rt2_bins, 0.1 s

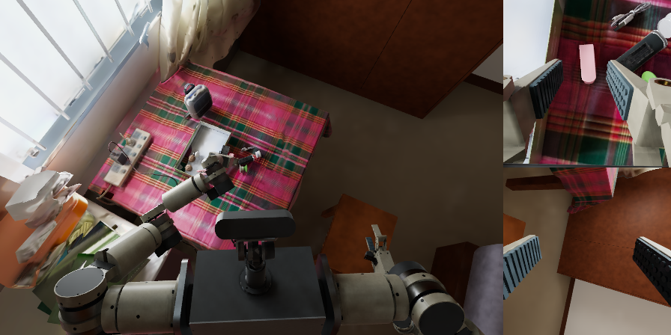R 212 -448 96, 92 0 -39, 39 1 92, 76. L 539 86 65, 41 -13 -90, -31 -95 0, 40. Camera 44 17 1248, 36 -2 -93, -4 -100 1

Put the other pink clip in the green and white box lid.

0 128 128 128 128 128 128 0 129 127 124 128 128 128 141
